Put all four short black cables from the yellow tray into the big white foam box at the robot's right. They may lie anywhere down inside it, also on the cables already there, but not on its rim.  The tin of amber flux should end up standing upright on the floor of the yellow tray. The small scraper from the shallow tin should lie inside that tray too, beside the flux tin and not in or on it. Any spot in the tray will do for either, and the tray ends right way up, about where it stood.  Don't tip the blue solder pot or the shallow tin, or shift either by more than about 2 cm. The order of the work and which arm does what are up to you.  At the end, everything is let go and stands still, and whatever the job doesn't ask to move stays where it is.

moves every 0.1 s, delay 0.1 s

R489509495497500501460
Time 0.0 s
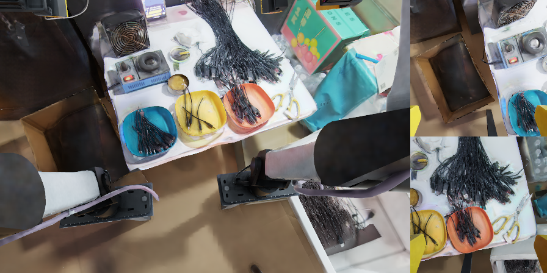C567 R542572349496588547599497513094 L427571335489587548599507511094

R478518489493500502460
R477519488492500502460
R475519485492502503469
R473521483492502503480
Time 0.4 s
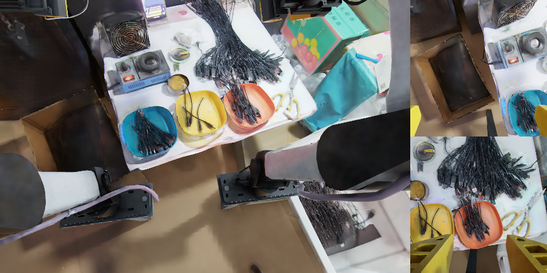C567 R536576347494591541599500515038 L427571335489587548599507511094

R476519483493502503494
R475519483493503502500
R473520482492503502500
R476518484493503502500
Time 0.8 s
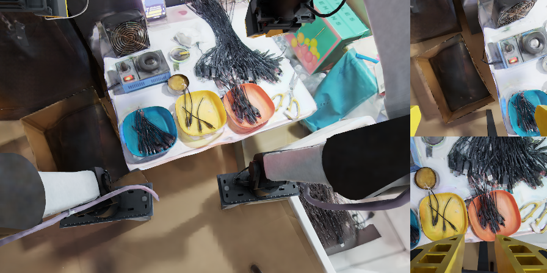C567 R527584342491595531599504515025 L427571335489587548599507511094

R476519484493504503500
R473521484492503503500
R474520485493503503500
R472521485492503503500
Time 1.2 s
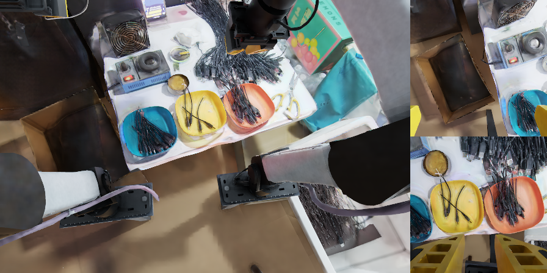C567 R518591336489597521599508514025 L427571335489587548599507511094

R470524484491503504500
R470525484490502504500
R470529483488503504500
R469531483488502504500
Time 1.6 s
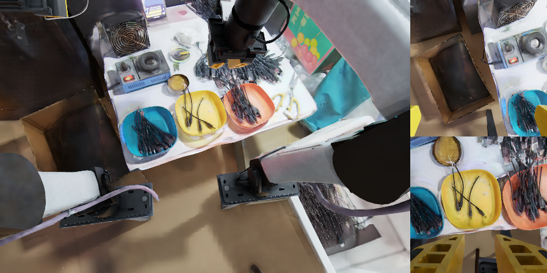C567 R510597333487598515599511513025 L427571335489587548599507511094

R468533482487502504500
R477524485490502504500
R480526486491502503500
R480531487491501503500
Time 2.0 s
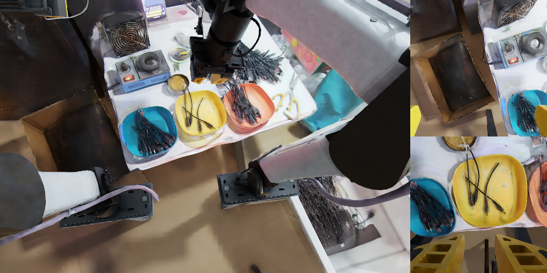C567 R502606329484599505598515510025 L427571335489587548599507511094

R481533486491501503500
R485536486492501502500
R487536487495501501500
R491526489496500500500
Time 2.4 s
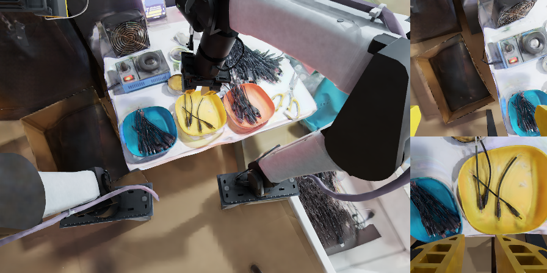C567 R497616327482598500598518509025 L427571335489587548599507511094

R494525489496500500500
R495524493
R496526492
R497520491497499499500
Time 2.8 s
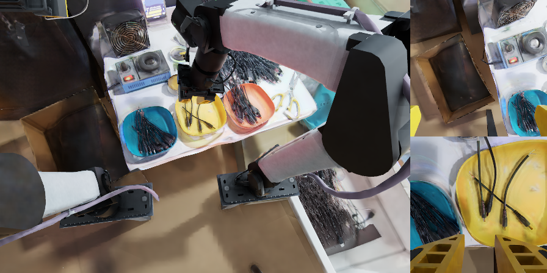C567 R495624326481598499598519508025 L427571335489587548599507511094

R497516492
R497515494
R499516494
R499515493
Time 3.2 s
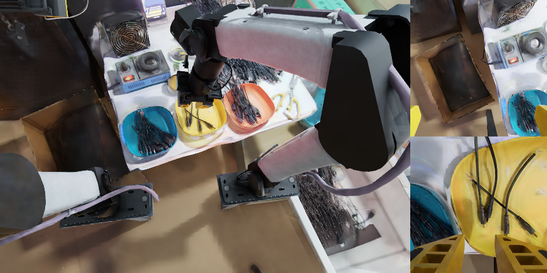C567 R494629326481598499598519508025 L427571335489587548599507511094

R499513493
R499513494
R499513494
R499512494
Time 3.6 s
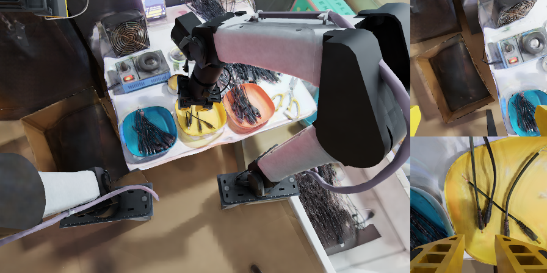C567 R494632326481598499598519508025 L427571335489587548599507511094

R499508494
R499506494
R498504494
R499504494
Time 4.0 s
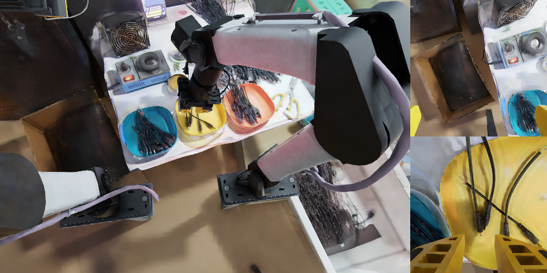C567 R495633325482598498598518507025 L427571335489587548599507511094

R499504495
R499504495
R498503495
R498502497
R499501498
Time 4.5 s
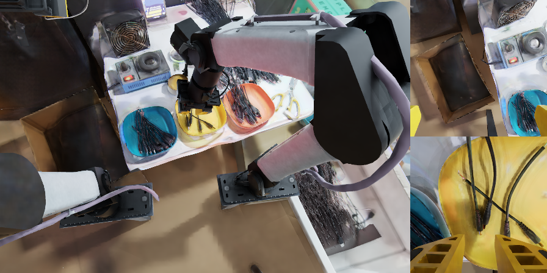C567 R494634324482598497598518508025 L427571335489587548599507511094

hold
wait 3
R499508501500501501500
R499515501500502500500
R500518499499503499500
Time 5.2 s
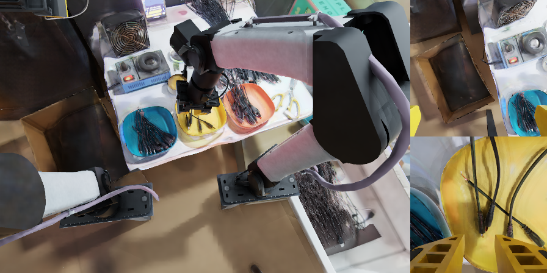C567 R494636325481598498598519508025 L427571335489587548599507511094

R501512498498503499500
R501509499
R500508500
R500510500500502499500
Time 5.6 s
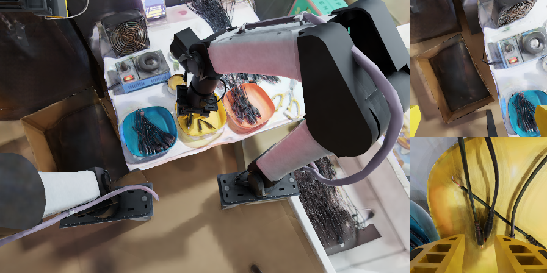C567 R493640324481598498598519505025 L427571335489587548599507511094

R500510499
R500509499
R501509500500502499500
R502508500
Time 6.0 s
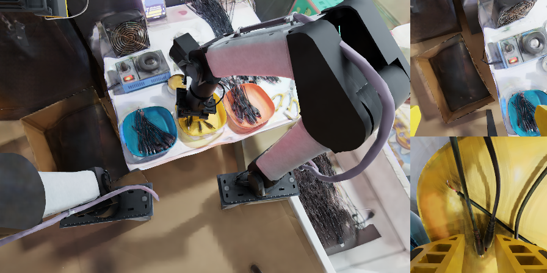C567 R493643324481598498598519504025 L427571335489587548599507511094

R502505500
R502502500
R502502500
R502501500
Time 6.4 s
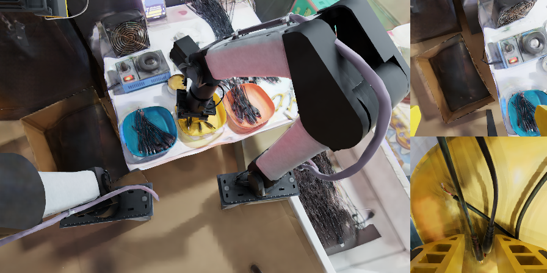C567 R493644324480598498598520503025 L427571335489587548599507511094

R502501500
R502501500
R502501500
hold
R501501500500500499476
R500501500500500500476
R500500500500500500487
R500500500500500500487
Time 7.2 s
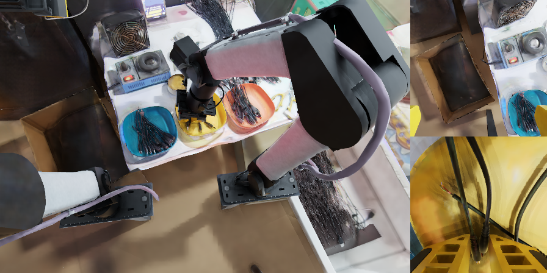C567 R493645324481598498598519503014 L427571335489587548599507511094

R500500500500500500487
hold
hold
hold
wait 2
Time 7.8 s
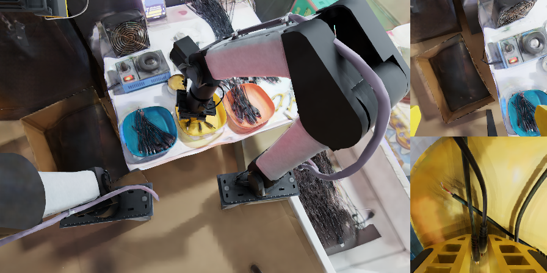C567 R493645324481598498598519503012 L427571335489587548599507511094

R500500500500500500490
R500500500500500500490
R497488503504500504490
R494475506508500508490
R495465506508501507490
R496457506506501504490
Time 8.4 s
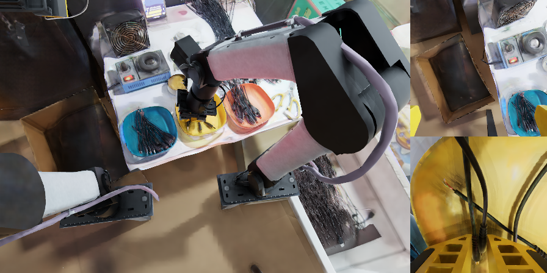C567 R493642324479598500598521503011 L427571335489587548599507511094

R501458505504502501490
R501455510506502501490
R511456514507502501490
R522459516507502500490
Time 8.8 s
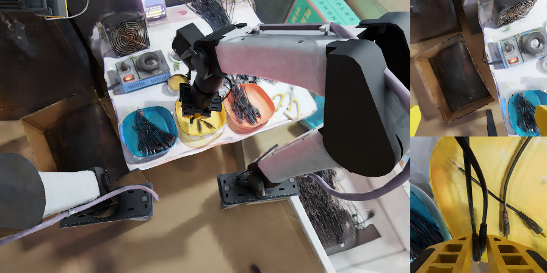C567 R496633322482598498598518502011 L427571335489587548599507511094

R518470516507502501490
R523477518508500500490
R530482517507500499490
R525483516506499500490
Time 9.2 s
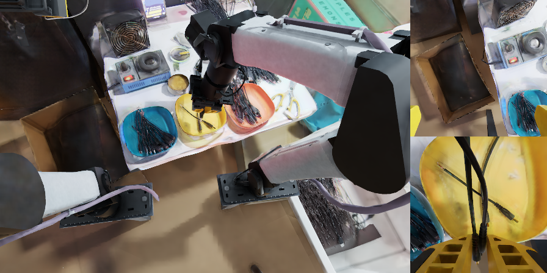C567 R504628323485599499599515498011 L427571335489587548599507511094

R527485515506498500490
R532486514506498499490
R538486514506499498490
R540487513506498497490
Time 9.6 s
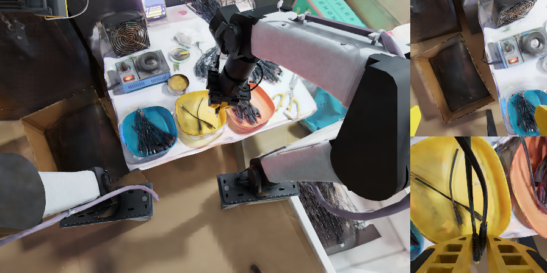C567 R514627326487599501599513496011 L427571335489587548599507511094

R540489512505497497490
R541489512505497497490
R541489510505497496490
R541489510505496496490
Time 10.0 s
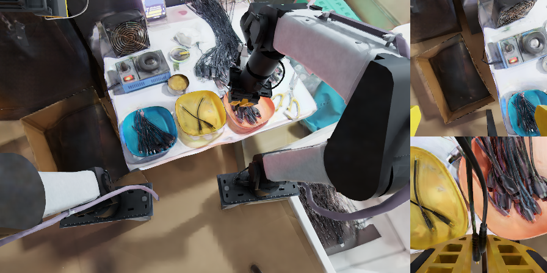C567 R527626328491600501599509493011 L427571335489587548599507511094

R542490509505496496490
R543490508505497495490
R543491506505497495490
R544491504504497494490
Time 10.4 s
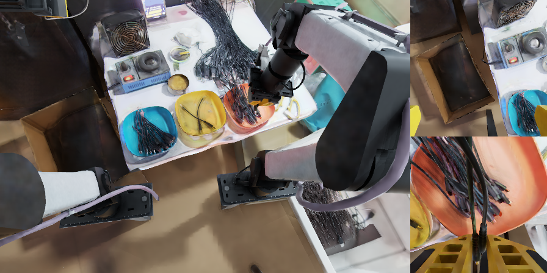C567 R541626329495600502599505491011 L427571335489587548599507511094

R544493501504497494490
R545494499503496494490
R545496495503496494490
R544498494503496493490
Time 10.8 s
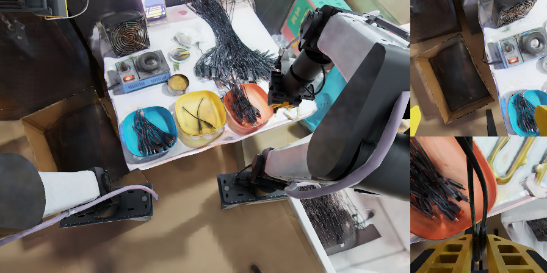C567 R554627327500600502599501490011 L427571335489587548599507511094

R543500491502497493490
R541503485501497494490
R540505481500497494490
R539505479500497494490
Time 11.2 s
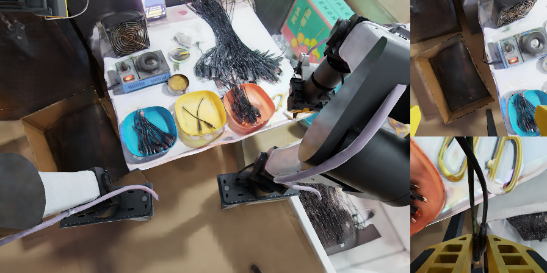C567 R568628324506600504599495488011 L427571335489587548599506511094

R537505478500497494490
R536506476500497494490
R534506474500497494490
R533507473499497494490
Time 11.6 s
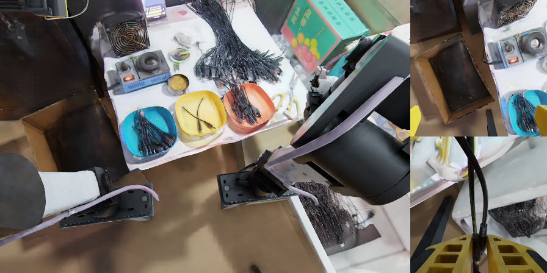C567 R580631317511599504598489486011 L427571335489587548599506511094

R532507472499497494490
R531508471499497495491
R530511469499497495491
R529514469499496495491
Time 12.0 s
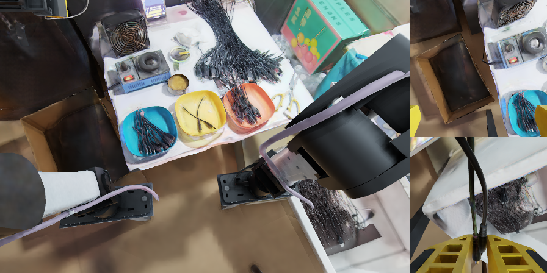C567 R592635306518598503597482483011 L427571335489587548599506511094

R518510478499496497491
R516512480499496497491
R520515479500497496491
R522520476500499496491
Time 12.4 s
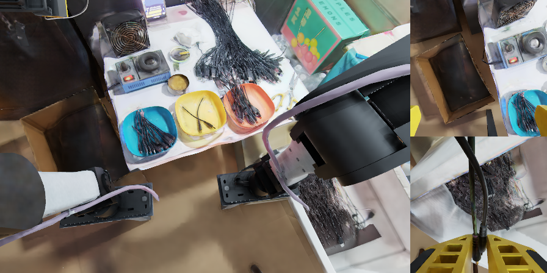C567 R599639300523597502596478484011 L427571335489587548599506511094

R518522477499498497491
R516524480
R516526480
R515529482501497501491
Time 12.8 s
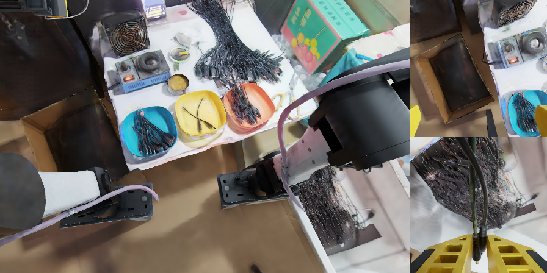C567 R606648292528596500595473483011 L427571335489587548599506511094

R513530484501497502491
R510531487502497502491
R510531489502497501491
R508531490502497501491
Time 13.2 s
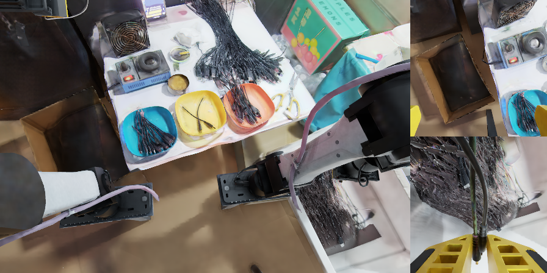C567 R611659287527596499595473483011 L427571335489587548599506511094

R507532491502497501491
R506532492502498501491
R505533493502498501491
R505533493502499501491
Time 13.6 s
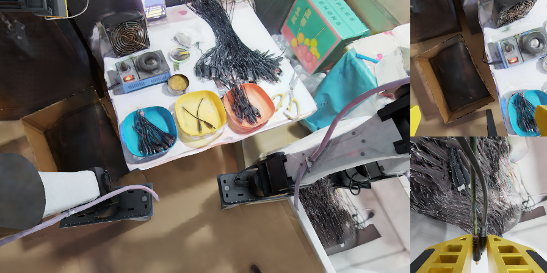C567 R614672283527596500595473484011 L427571335489587548599506511094

R505532493503499501491
R507529494
R511524495503499499491
R515518497502499498491
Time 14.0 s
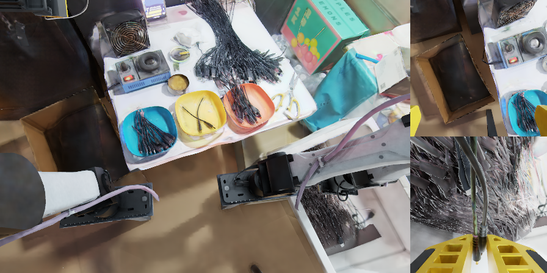C567 R612682281524597500596476484011 L427571335489587548599506511094

R516509498502499497491
R515506498502499497491
R515506497503499497491
R515507497503499498491
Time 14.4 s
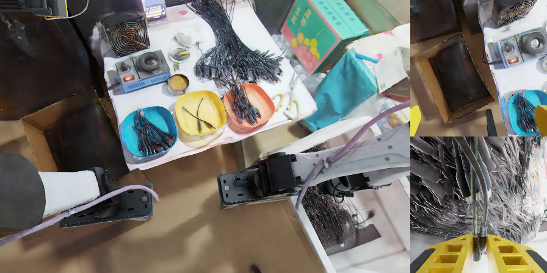C567 R613687281524597500596476485011 L427571335489587548599506511094

R513507498503499498491
R514506499502499497491
R514506498502500497491
R514506498502500497491
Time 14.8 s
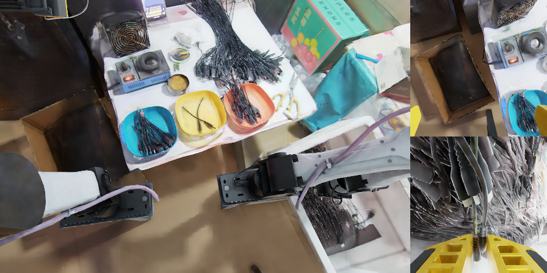C567 R613690280523597500596477485011 L427571335489587548599506511094

R515504498502500497491
R516502497502500497491
R516500497502500496491
R517498497502501496491
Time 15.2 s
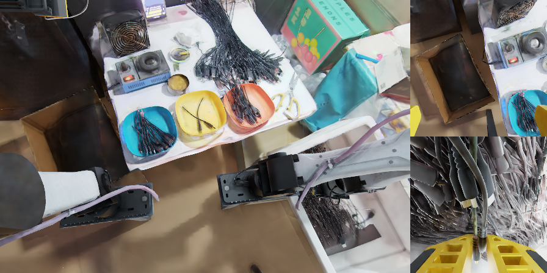C567 R613692280522597501597478486011 L427571335489587548599506511094

R517498497501501496491
R517498497501501496491
R516498497501501496491
R513498498501501497491
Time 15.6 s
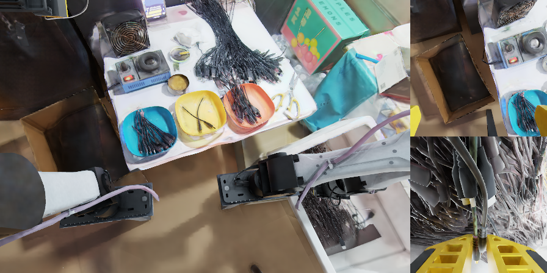C567 R616692280525597501596476485011 L427571335489587548599506511094

R505499499
hold
R497500501
R497500501
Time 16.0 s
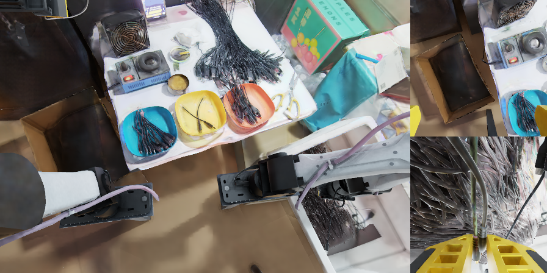C567 R618692279527596501595474484011 L427571335489587548599506511094

R497500501
R497500501
R498500501
hold
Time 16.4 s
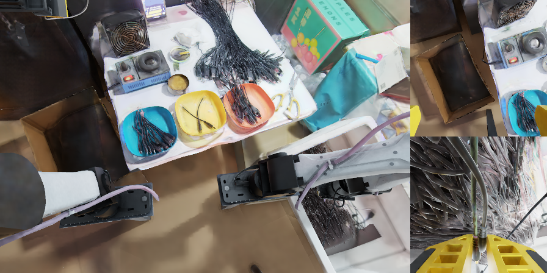C567 R617692280526597502595475484011 L427571335489587548599506511094

hold
hold
hold
hold
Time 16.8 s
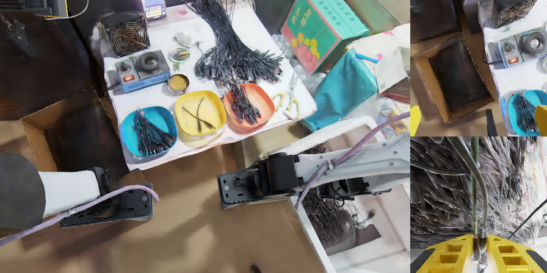C567 R617692280526597502596475484010 L427571335489587548599506511094

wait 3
R499500500500500500514
R499500500500500500513
R499500500500500500510
hold
hold
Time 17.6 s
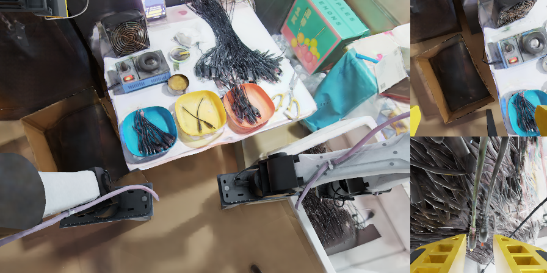C567 R617692280526597502596475484022 L427571335489587548599506511094

hold
R499488501
R499476501
R501463502
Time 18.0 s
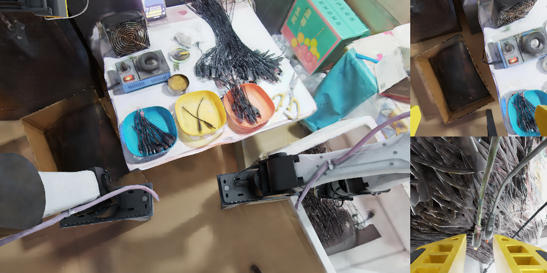C567 R615692279523597502596478484022 L427571335489587548599506511094

R509456503500500494500
R508456505500500494500
R503459507500500496500
R500460508500500497500
